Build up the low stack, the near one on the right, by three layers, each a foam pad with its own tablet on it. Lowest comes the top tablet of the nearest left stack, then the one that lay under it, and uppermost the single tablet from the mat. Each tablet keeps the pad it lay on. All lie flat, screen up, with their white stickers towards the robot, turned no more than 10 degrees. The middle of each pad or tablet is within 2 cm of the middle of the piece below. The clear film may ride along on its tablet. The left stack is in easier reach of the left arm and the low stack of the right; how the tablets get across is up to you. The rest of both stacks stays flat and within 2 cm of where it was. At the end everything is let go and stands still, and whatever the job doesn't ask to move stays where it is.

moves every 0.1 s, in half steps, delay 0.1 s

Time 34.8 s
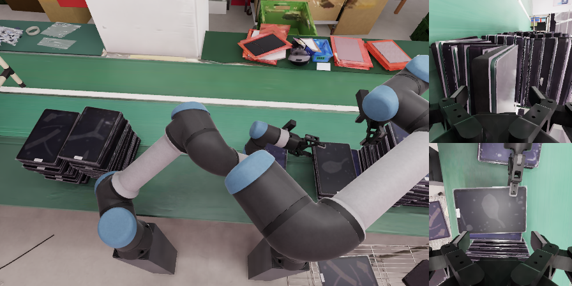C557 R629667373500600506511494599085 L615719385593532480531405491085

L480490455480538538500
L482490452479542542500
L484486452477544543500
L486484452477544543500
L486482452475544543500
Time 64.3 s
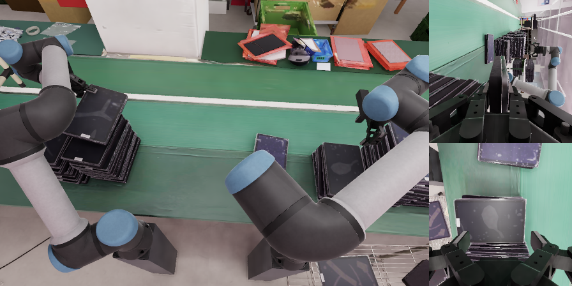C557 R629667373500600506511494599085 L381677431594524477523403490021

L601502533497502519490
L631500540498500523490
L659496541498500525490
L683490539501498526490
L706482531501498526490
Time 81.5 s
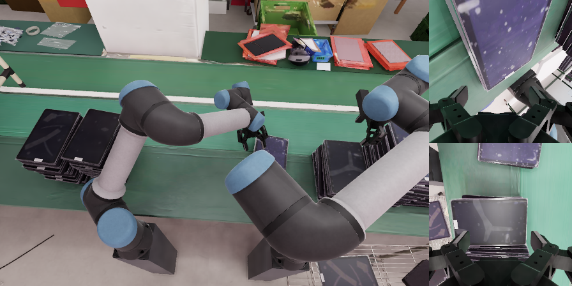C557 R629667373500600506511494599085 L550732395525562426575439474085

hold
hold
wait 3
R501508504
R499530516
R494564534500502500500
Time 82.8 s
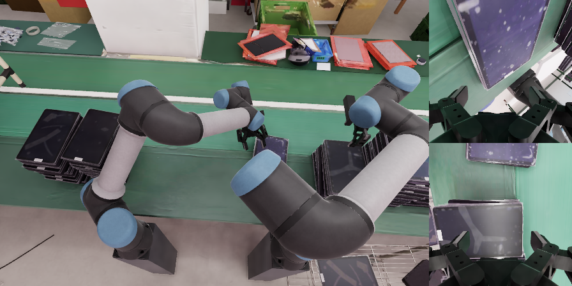C557 R626686383501600506514494599085 L550732395526562426575439474085

R422682554498510502500
R406684541498510502500
R393684527498510502500
R378690513500510500500
R370686500500510500500
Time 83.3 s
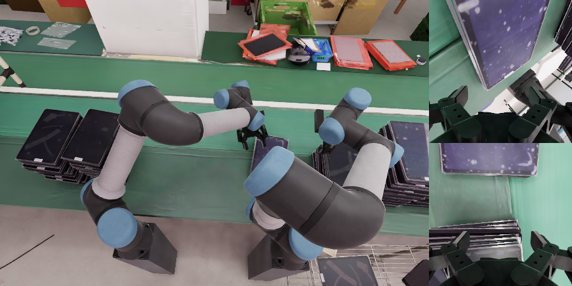C557 R612716391500600506520494598085 L550732395526562426575439474085

R374666487500510500500
R389638479500508500500
R413600479500506500500
R442566482
R465538488
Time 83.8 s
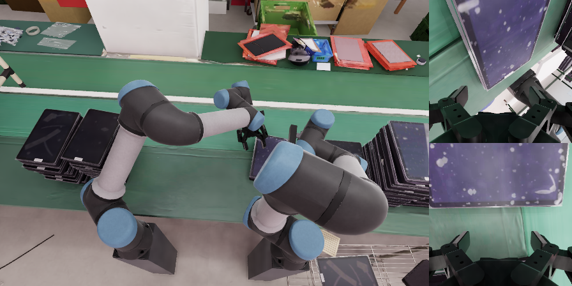C557 R597736389501600507524493597085 L550732395526562426575439474085

R483522493
R491512495
R495506497
R497504496
R498504498
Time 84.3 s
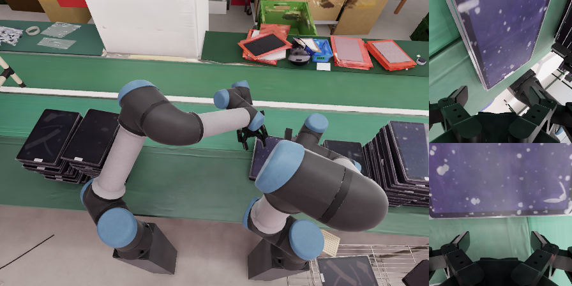C557 R594739388501600507525493597085 L550732395526562426575439474085

hold
hold
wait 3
R502510500 L498512500500504500500
R504522499 L498522502500506500500
R504532499 L498530502500506500500
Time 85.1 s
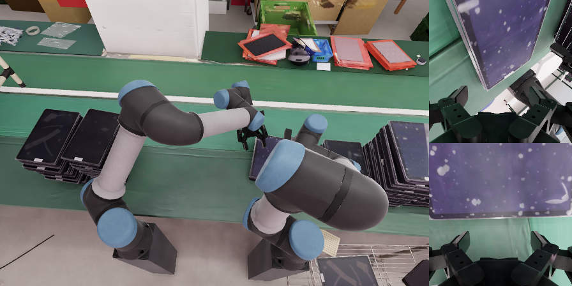C557 R594740388501600506525494597085 L550732395525562426574439474085

R506540499 L498534502
R506546501 L498536502
R504548501 L500536502
R504550501 L500536502
R502550502 L500536502
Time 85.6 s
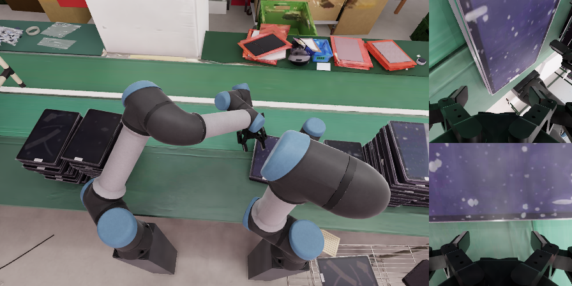C557 R594747388501600506524494597085 L550737395524562425574438473085

R500546502 L500536500
R496542503 L500534500
R490530504 L504530497
R485520505 L508524497
R481510505 L508516497
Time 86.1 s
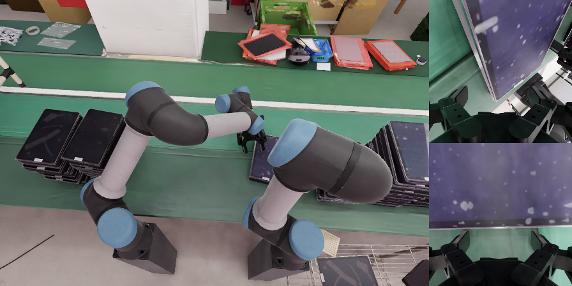C557 R593753389501600506525494597085 L551742396524562426574438472085

R477504506 L506512497
R473500507 L504506497
R471496507 L502504498
R477496508 L510502496
R481496507 L515502495
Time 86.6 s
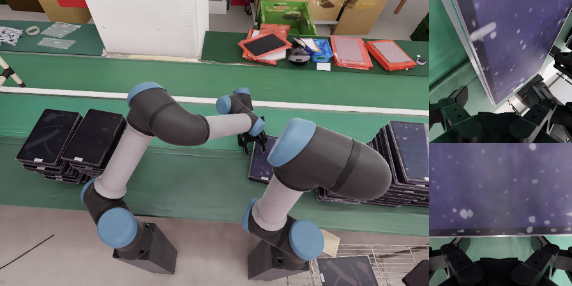C557 R590753389501600506525494597085 L552743395524562425574439472085

R489496506 L523502494
R492496503 L525502494
R496498503 L525502494
R496498503 L525502494
R498498502 L521502494
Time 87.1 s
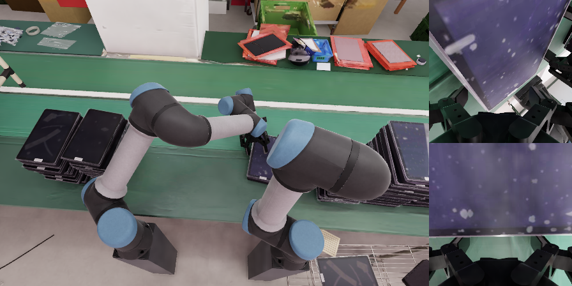C557 R589753390501600506525494597085 L555743394524562425574439472085

R498498502 L519502495
R498498502 L514500498
R498498502 L514500498
R498494502 L514494498
R498490502 L511488496
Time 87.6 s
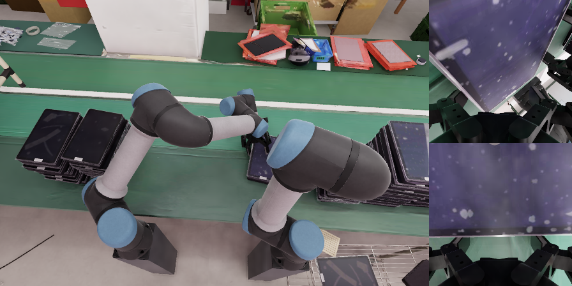C557 R589753390501600506525494597085 L556743394523562425575439473085

R498482502 L511478496
R496478501 L511470494
R496470501 L511462494
R498466500 L511454494
R498462500 L511450494
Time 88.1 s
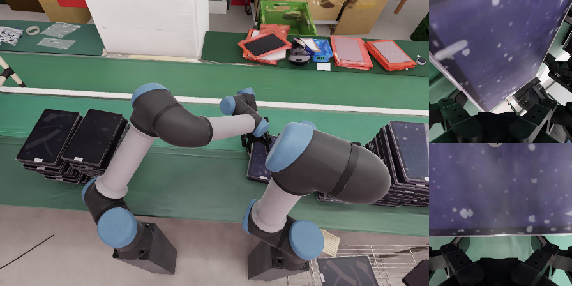C557 R589750389501600506525494597085 L556741394523562425575440473085

R498458500 L511446494
R498466502 L511456494
R498476502 L511464494
R498484502 L511472496
R498490502 L511478496
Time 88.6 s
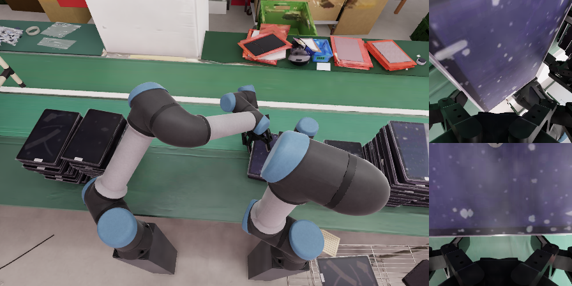C557 R589746389501600506525494597085 L556737394523562425575440473085

R498494502 L511482496
R499496504 L511484496
R499496504 L511484496
R499496504 L511484496
R498496502 L511484496
R496496503 L511484496
R496496503 L511484496
R496496503 L511484496
R498496502 L511484496
R496496503 L511484496
R496498503 L511484496
R502488502 L517476493
R508478499 L523466490
R514468498 L528456487
R517460495 L532448486501498496500
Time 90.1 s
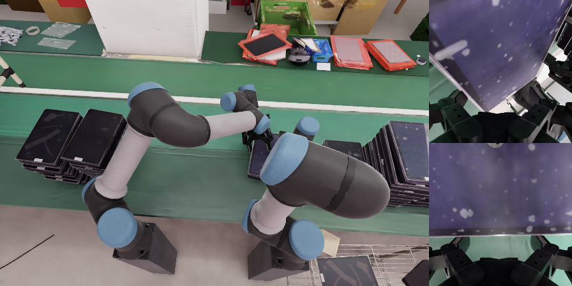C557 R589744389501600506525494597085 L557735393523562425575440473085

R519456495500498502500 L534444484
R519456495 L534444484
R519456495 L534442484
R519454495502496502500 L534442484
R519454495 L534442484
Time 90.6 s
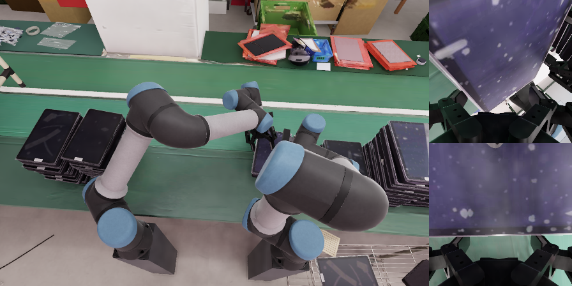C557 R593738387501600505524495597085 L560730392524562426575440474085

R517456495 L532442484499498496500
R517456495 L532442484
R517456495 L532442484
R519454493 L534440484
R517456493500498502500 L532442484
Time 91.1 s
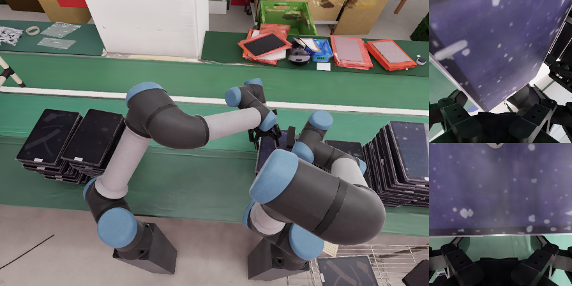C557 R596733386501600506523494597085 L563724390524562426576440474085

R519456493 L531442482
R517456495500496502500 L531442482501498496500
R519454495 L533440482
R517456495 L531442482
R517456493 L532442484
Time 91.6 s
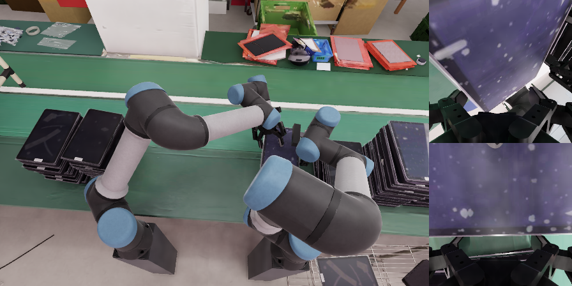C557 R599726385501600505522495597085 L566717388525562426576440475085

R517456493 L532442484
R519454493502498500500 L531440482499498496500
R517456493 L531442482
R517456493502496502500 L531442482
R517456493 L531442482
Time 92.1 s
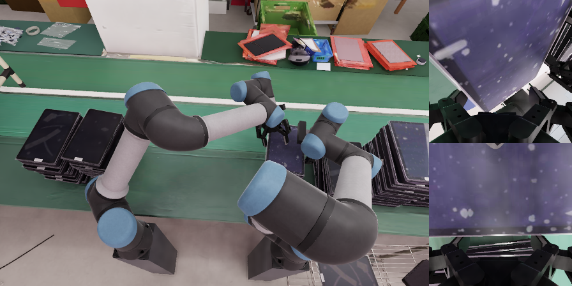C557 R603720384501600505521495598085 L570711387526562426576440476085

R517456493 L531442482501498496500
R519456493 L531442482
R519458493 L533442482
R521458490502498500500 L535444482
R523460490 L537446479
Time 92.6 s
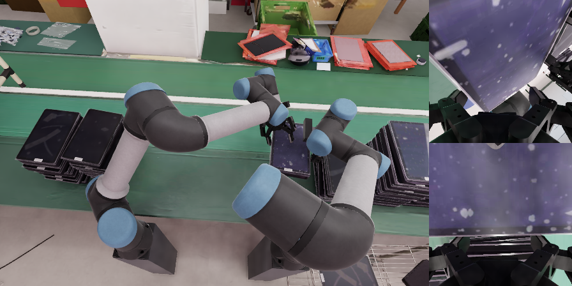C557 R606714382501600506520494598085 L573705385527562427577440477085

R525462490502496500500 L537446479501498496500
R526466487 L541450479
R528468487 L543452476
R530474487 L547458476
R534478484 L548462475499498494500
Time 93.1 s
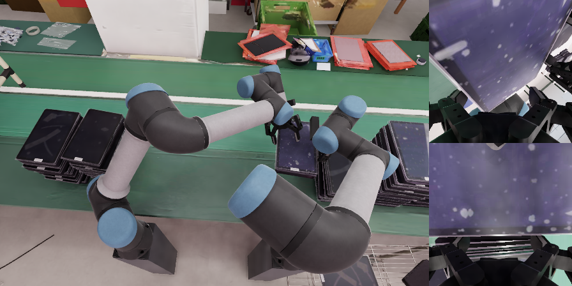C557 R611709381501600506519494598085 L578700383527563427577440477085

R536484484500498502500 L550468475
R538488483 L552476475
R538494483 L552484475
R538498483500496502500 L554488474
R540500483 L554492472501498496500
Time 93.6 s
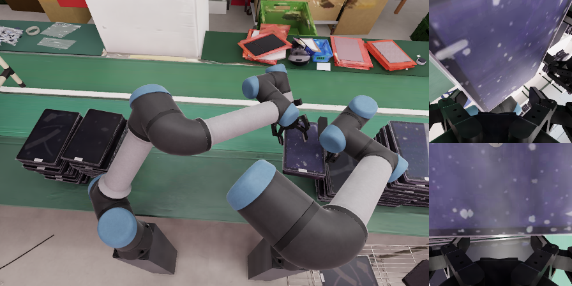C557 R617707378501600506518494598085 L584697380529562427577440479085

R538502483 L552494475
R538504483 L554494474
R538504483 L554494474
R540506483500496502500 L554494474
R538506483 L552494475
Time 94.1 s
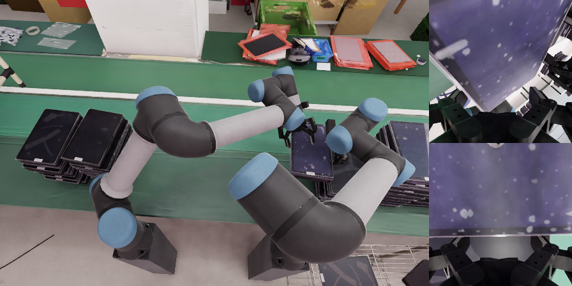C557 R623707376502600506517494598085 L590698377529562428577440479085

R538506483 L552496475499498496500
R538506483 L554496474
R540506483 L554496474
R538506483 L552494475
R538506483500496502500 L552494475
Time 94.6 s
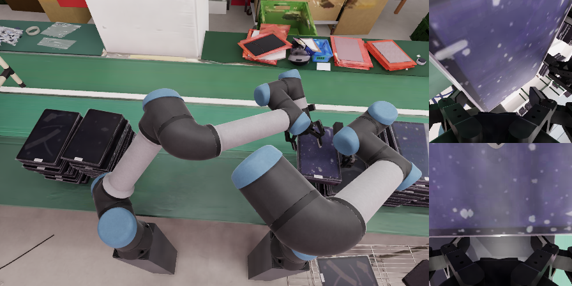C557 R630707373502600506516494599085 L597699374530562428577440480085

R538506483 L552494475
R538506483 L554494472501498496500
R538508483 L552494475
R538508483 L552496475
R538508483 L554496474
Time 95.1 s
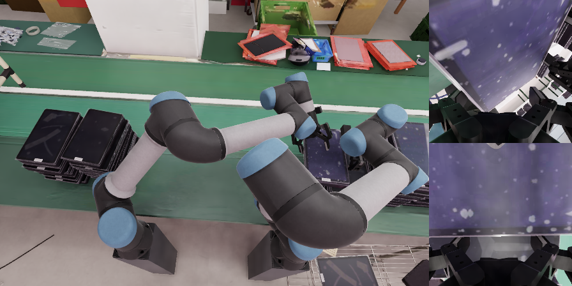C557 R636708370502600506515494599085 L603699371531562428577440481085

R538508483501496504500 L554496474
R538508483 L552494475
R538508483 L552494473499498496500
R535508482 L552494473
R536510486 L553498477
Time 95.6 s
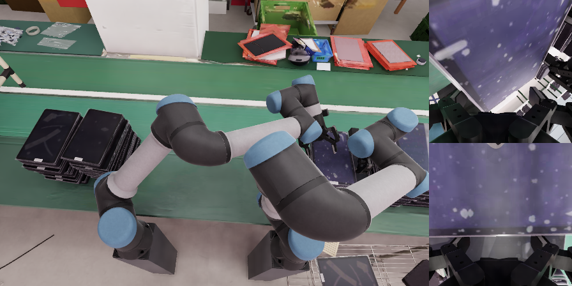C557 R643709368501600506513494599085 L610700368532562429578440482085

R536512488 L553500479
R531518493500498502500 L546506484
R524522496 L538510487
R514526498 L531514491
R506528501 L523516492
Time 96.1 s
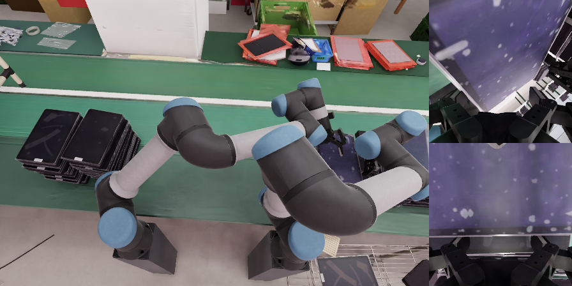C557 R649710366502600506513494599085 L615702367532562429578439483085

R504524499 L511512494
R502520500 L503508493
R504510497 L495502493
R504502497 L486500490
R504490497 L486498488
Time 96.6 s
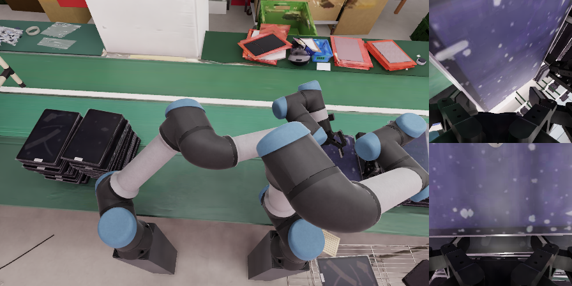C557 R650712366501600506512494599085 L616704366533562429577439482085

R503478495 L488496488
R503468495 L490496488
R503458495 L494494489
R503452495 L498494490
R505450495 L501494494
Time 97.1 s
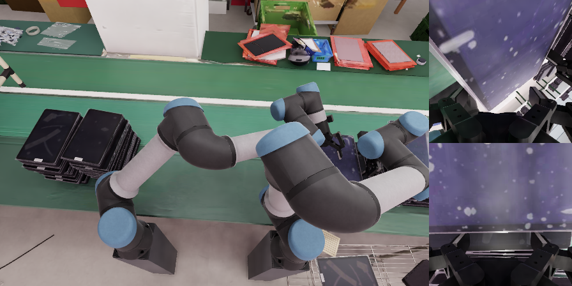C557 R650709366500600506512494599085 L615704365533562428577438482085

R503448495 L511492494
R503446493 L519492495
R503446493 L528492495
R503446493 L532494495
R503446493 L533496494
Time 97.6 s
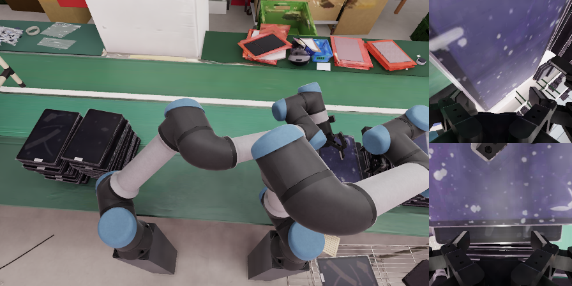C557 R649702366500600506512494599085 L617703364533562429577438482085

R501446496 L535498494
R501446496 L537498494
R501446496 L538498495
R501446496 L538498495
R501446494 L538498495
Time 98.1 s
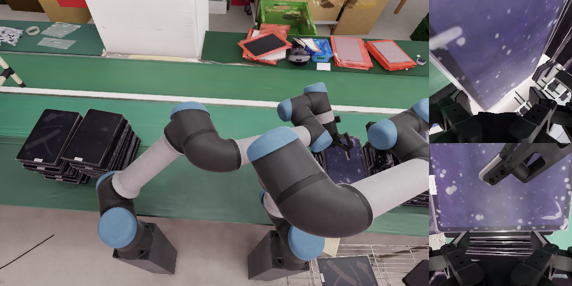C557 R649695365500600506512494599085 L622703363533562429576438482085

R501446494 L528500495
R501446494 L520500497
R501446494 L511500496
R501446494 L506500497
R503456495
